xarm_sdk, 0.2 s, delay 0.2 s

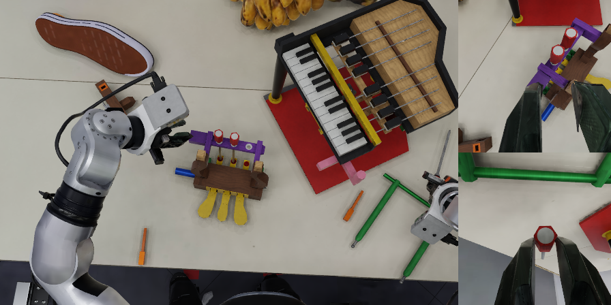R 298 -370 63, 47 -17 -86, 50 86 11, 16. L 360 107 220, 29 -63 -72, -91 -42 0, 23. Camera 87 38 933, 31 0 -95, -2 -100 0
right.set_servo_cartesian([298.4, -369.6, 63.0, 173.1, 29.5, 146.6])
right.set_gripper_position(169)
left.set_servo_cartesian([360.1, 107.4, 220.1, -179.9, -44.2, -65.3])
left.set_gripper_position(241)

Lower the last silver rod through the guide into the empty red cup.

right.set_servo_cartesian([269.2, -328.2, 90.2, 163.6, 17.7, 146.7])
right.set_gripper_position(0)
left.set_servo_cartesian([360.1, 107.5, 220.1, -179.9, -44.1, -65.3])
left.set_gripper_position(237)
